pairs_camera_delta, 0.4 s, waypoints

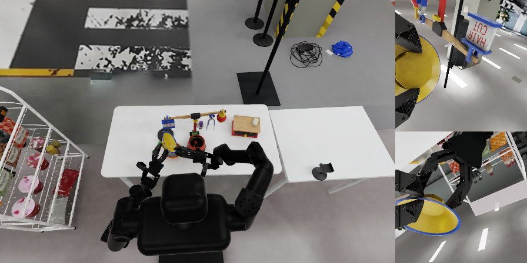R -132 112 1257, -96 -28 -6, 27 -79 -55, 3. L -202 81 1248, 38 -92 -5, -45 -14 -88, 54. Camera 1395, 1 -49 -87

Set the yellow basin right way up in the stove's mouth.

R: position x=+0 y=+0 z=+0 rotation rx=-0.1 ry=-0.1 rz=+0.0 grip=-3 | L: position x=+0 y=+0 z=+0 rotation rx=+0.1 ry=-0.1 rz=+0.1 grip=-35
